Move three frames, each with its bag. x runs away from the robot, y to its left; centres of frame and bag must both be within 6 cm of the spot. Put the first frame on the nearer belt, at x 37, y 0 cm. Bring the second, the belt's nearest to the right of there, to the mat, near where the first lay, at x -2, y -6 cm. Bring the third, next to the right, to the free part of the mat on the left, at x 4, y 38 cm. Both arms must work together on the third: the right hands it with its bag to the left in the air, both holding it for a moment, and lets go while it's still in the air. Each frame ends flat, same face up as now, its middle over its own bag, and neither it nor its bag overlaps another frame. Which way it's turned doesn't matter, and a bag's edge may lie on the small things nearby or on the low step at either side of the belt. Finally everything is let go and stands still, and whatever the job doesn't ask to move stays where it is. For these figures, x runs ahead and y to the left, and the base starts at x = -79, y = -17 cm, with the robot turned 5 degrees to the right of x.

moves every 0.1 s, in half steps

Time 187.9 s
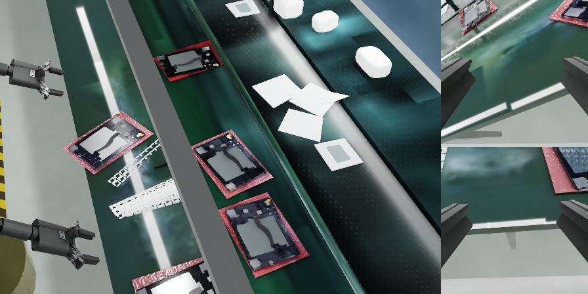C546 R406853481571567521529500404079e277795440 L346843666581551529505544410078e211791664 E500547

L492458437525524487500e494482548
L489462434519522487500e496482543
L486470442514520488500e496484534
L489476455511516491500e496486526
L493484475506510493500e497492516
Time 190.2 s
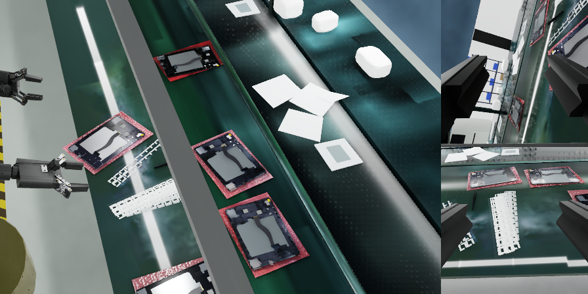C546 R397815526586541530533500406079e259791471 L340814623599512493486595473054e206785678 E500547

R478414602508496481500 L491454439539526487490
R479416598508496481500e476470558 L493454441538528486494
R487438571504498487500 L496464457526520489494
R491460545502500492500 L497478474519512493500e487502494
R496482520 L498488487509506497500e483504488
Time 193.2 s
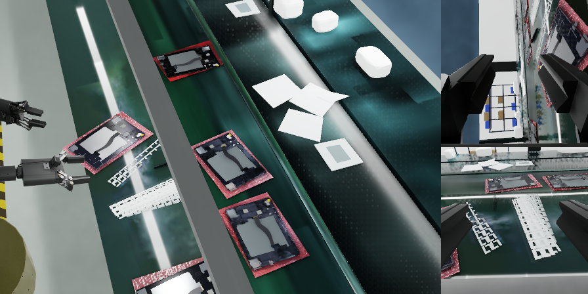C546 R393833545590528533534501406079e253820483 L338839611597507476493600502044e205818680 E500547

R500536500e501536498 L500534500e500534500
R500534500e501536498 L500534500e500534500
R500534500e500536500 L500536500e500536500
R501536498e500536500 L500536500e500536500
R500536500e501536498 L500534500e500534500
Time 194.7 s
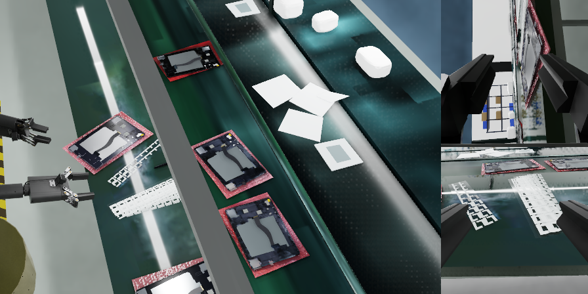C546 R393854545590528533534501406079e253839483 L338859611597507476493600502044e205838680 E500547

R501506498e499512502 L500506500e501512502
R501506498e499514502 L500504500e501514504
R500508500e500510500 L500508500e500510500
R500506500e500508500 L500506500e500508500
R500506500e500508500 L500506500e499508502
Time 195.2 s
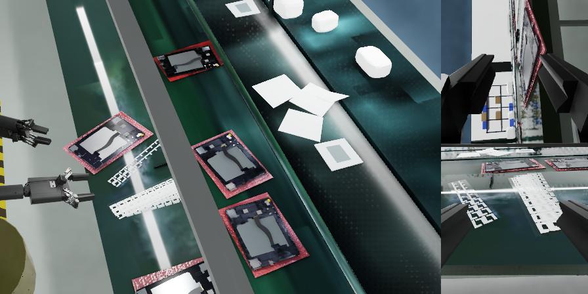C546 R393855545590528534535501406079e253841483 L338861611597507476493600502044e205839680 E500547

R500506500e499510502 L500506500e499510502
R500506500e499512502 L500506500e499512502
R500506500e499514502 L500506500e501514502
R499510502e498510499 L502506501e499510502
R500506500e498508499 L502504501e500506500
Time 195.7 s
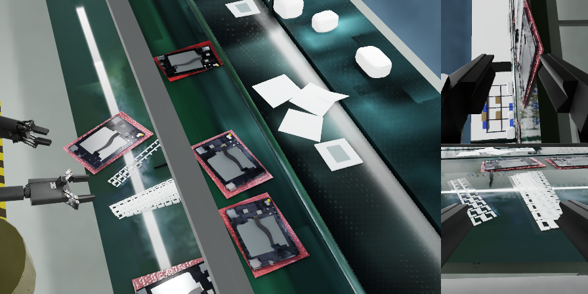C546 R393856545590528533535501406079e253842483 L338862611597507476493600502044e205841680 E500547

R501504498e498510499 L500506500e499508502
Re498508501 L500504500e499508502
Re499508502 Le499508502
Re499508502 Le499508502
Re499508502 Le501508504
Re499508502 Le501508504
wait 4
L502510501
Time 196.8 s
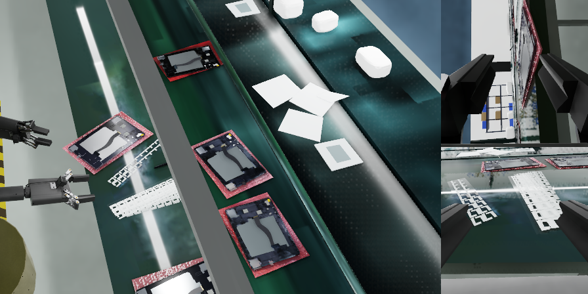C546 R393856545590528534535501406079e253842483 L338862611597507476493600502044e205841680 E500547

L506518502
L516532503503500497500
L524542503
L532534499501500496500e525516478
L539526495499500496500e528518471
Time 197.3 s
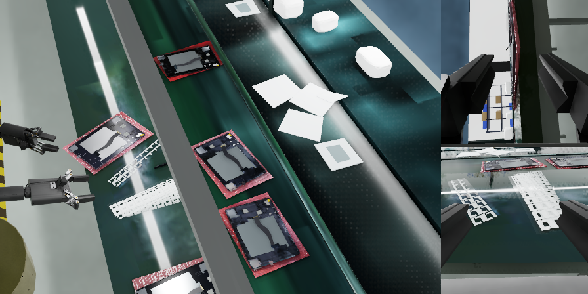C546 R393856545590528534535501406079e253842483 L344872612597505477495600502044e212843677 E500547

L545514491
L548504487499500496500
L550502488
L550500488
L541498489498500499493
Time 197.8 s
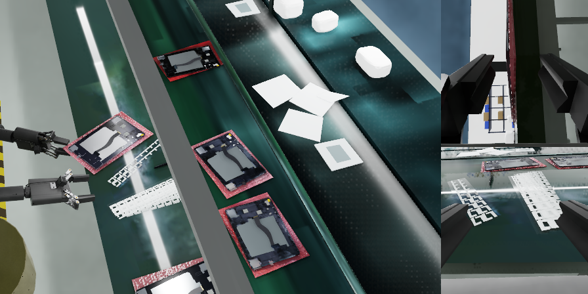C546 R393856545590528534535501406079e253842483 L357873609597503477498600502043e222846671 E500547

L532500491498500499493
L518500495501500498478e507508483
L507500498501500498483e496508486
L502502499500500500477
L502502501500500500490
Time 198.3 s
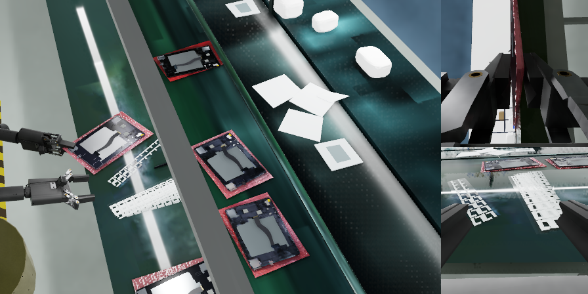C546 R393856545590528534535501406079e253842483 L361872608597501477499600501009e224847668 E500547

L502502501500500500489
L501504498500500500493
L500500500499500502494
L500496500501500502494
L501480498501500502494
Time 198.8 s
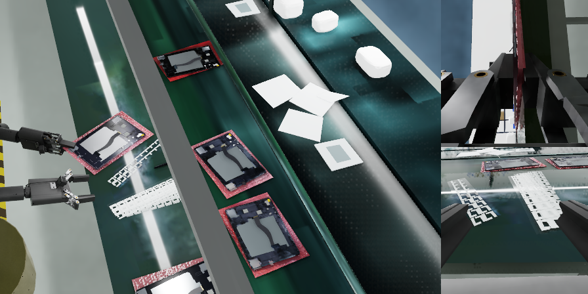C546 R393856545590528534535501406079e253842483 L361871608597502477498600502007e223847666 E500547

L500464500503500505494
L502460507503496505494
L505458512503490505494
L510470528500476506494e441534363
L515482540496464505494e453528329
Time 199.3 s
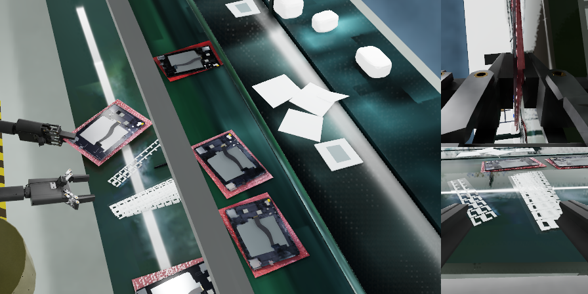C546 R393856545590528534535501406079e253842483 L362862612599509489492599506007e212852648 E500547

L518490545494460507494
L519490548496460505494
L518488549496460505494e531498424
L519488548501460504494e548496446
L520486546501460504494
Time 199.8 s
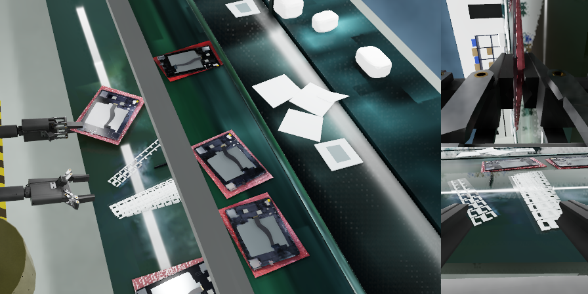C546 R393856545590528534535501406079e253842483 L367860625595514527485599500006e217852621 E500547

L517484547501458504494
L519484548501458504494e581486466
L519484548501460504494e597486496
L519480548501460502494
L520482546503460505494
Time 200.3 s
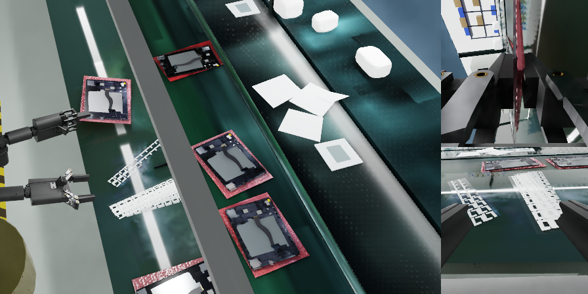C546 R393856546590528534535501406079e253842483 L371858637579518558482598495006e238848613 E500547

L518480543503464505494e629460537
L518480539501468502494
L511484524502480501494
L505490512502492501494
L501496504
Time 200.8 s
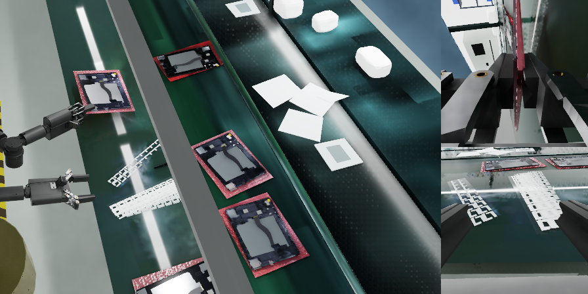C546 R393856545590528534535501406079e253842483 L374855646563520575480598491006e262839619 E500547

Le510496509
Le510498509
hold
hold
hold
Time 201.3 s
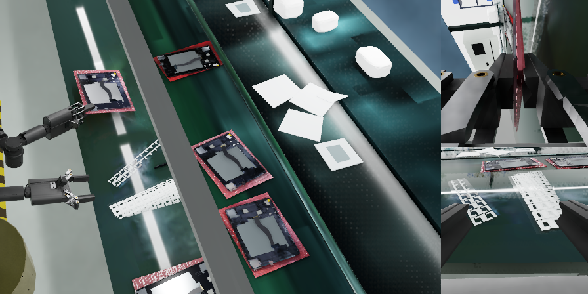C546 R393856545590528534535501406079e253842483 L374855646563520575480598491006e263838620 E500547

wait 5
B505499500
B510498500
B515497500
B518496500
B518496500
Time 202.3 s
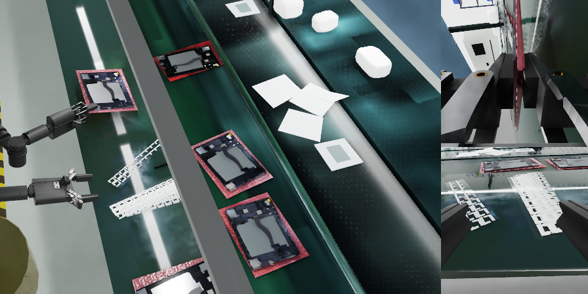C546 R396856546590528534535501406079e256842483 L378855646563520575480598492006e266838620 E500547

B518496499
B518496499
B518496500
B518496500
B518495500
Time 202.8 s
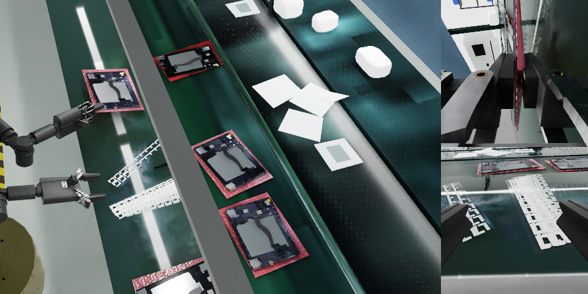C546 R402856547590528534535501406079e263842484 L384855647563520575480598492006e272838621 E500547

B518495499
B518495499
B519496500
B519496500
B519496500
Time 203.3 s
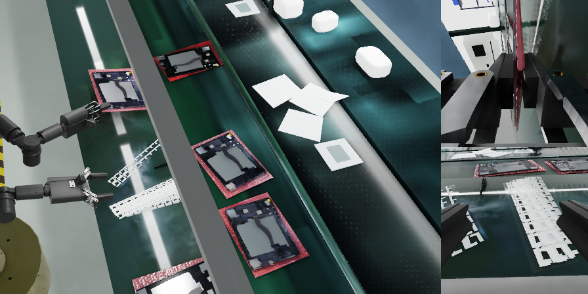C546 R408856547590528534535501406079e269842484 L390855647563519575480598492006e278838622 E500547

B518496499
B518495500
B518495500
B518495500
B518496499
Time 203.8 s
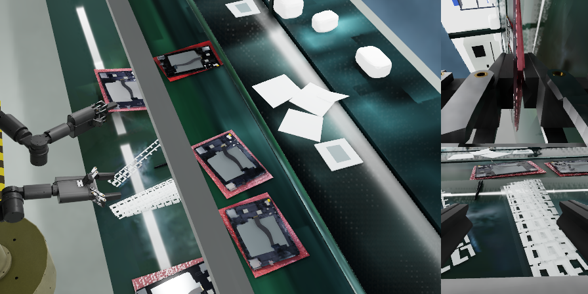C546 R415856548590528534535501406079e275842485 L396855648563519575480598492006e285838622 E500547

B518496499
B518496500
B518496500
B519495500
B519495500
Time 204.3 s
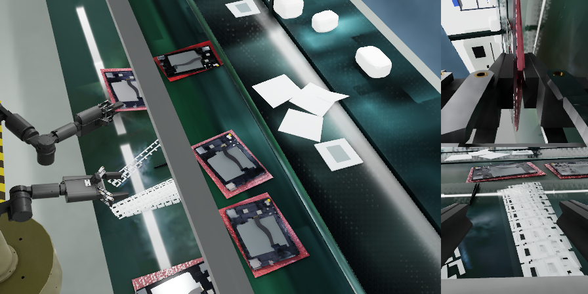C546 R421856548590528534535501406079e281842486 L402855648563519575480598492006e291838623 E500547

B519495499
B518496499
B518496500
B518496500
B518496499
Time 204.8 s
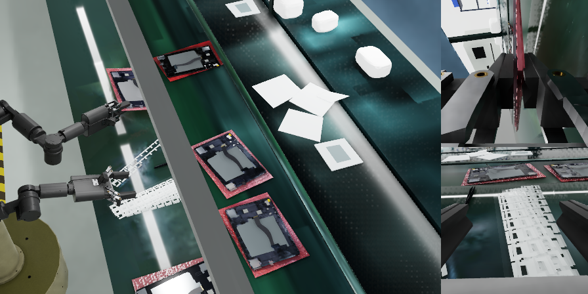C546 R427856549590528534535501406079e287842486 L409855649563519575480598492006e297838623 E500547

B518495499
B518495500
B518495500
B519496499
B519496499
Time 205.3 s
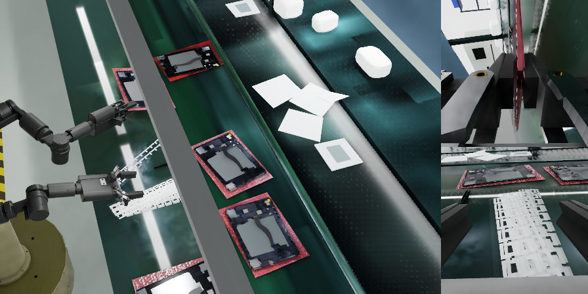C546 R433856549590528533535501406079e293842487 L415855649563519575480598492006e303838624 E500547

B519496499
B518496499
B518495499
B518495500
B518495500
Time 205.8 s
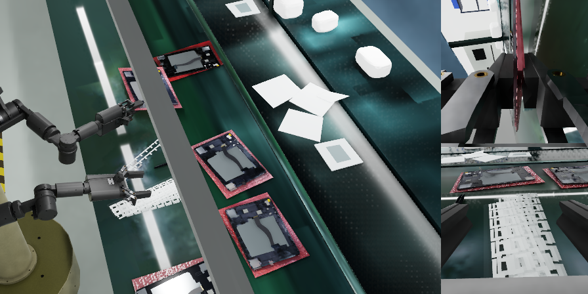C546 R439856550590528533534501406079e299842487 L421855650563519575480598492006e309838624 E500547

B518496500
B518496499
B518496499
B518496499
B519495500
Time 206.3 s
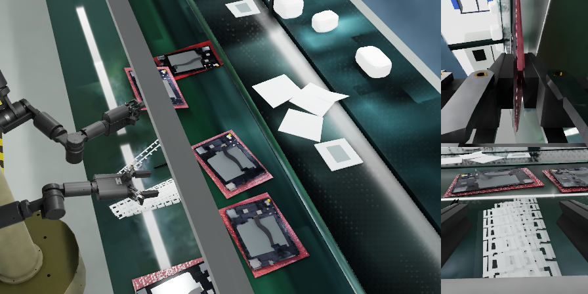C546 R445856550590528533534501406079e306842488 L427855650563519575480598492006e316838625 E500547

B519495500
B519495499
B518496499
B518496499
B518496500
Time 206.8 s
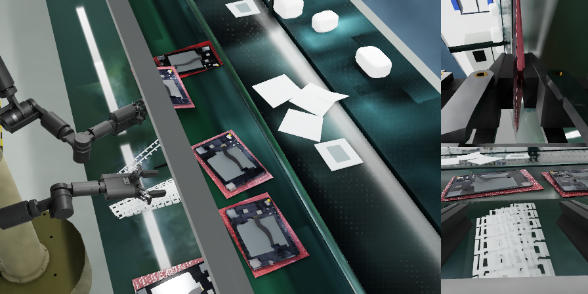C546 R452856550590528533534501406079e312842488 L434855650563519575480598492006e322838625 E500547

B518496500
B518495499
B518495499
B518495499
B518496500
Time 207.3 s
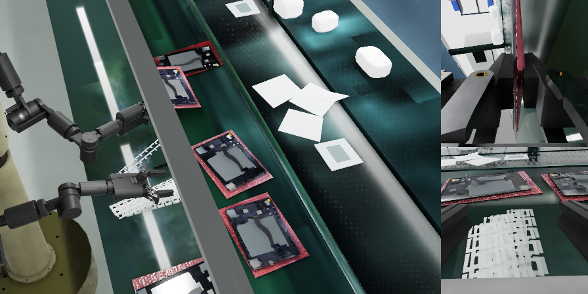C546 R458856551590528533534501406079e318842489 L440855651563519575480598492006e328838626 E500547

B519496500
B519496499
B519496499
B518495499
B518495499
